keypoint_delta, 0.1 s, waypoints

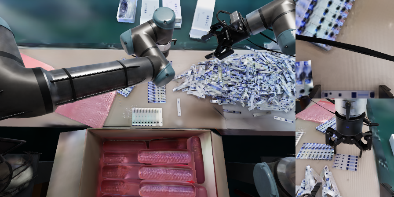R 233 606 433, -71 70 -4, -5 0 100, 88. L 50 740 426, 0 100 0, 11 0 99, 88. Camera 745, -1 94 33, 100 1 0

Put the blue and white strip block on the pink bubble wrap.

R499500500502500500501500500 L499505500500500499500499499
